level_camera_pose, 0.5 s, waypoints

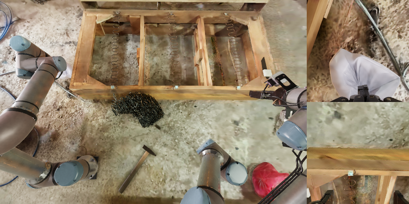R 495 633 233, -2 89 45, -100 -2 0, 88. L -646 887 511, -7 98 17, -92 0 -39, 2. Camera 1044, 1 96 28, 100 -1 0
R624658308498589545400498500088 L338722378493598517408500461002

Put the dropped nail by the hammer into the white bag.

L336747383493598517408500462000
